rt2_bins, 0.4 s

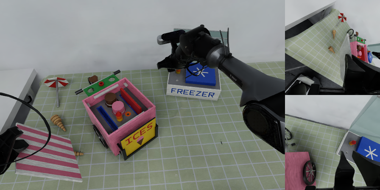R 550 -87 148, 52 15 -84, 29 -96 0, 31. L 206 305 225, 69 -3 -72, 51 -68 53, 5. Camera 17 9 606, 66 3 -75, 0 -100 -5

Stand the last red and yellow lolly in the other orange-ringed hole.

0 140 114 120 129 125 126 179 128 128 128 128 128 128 255
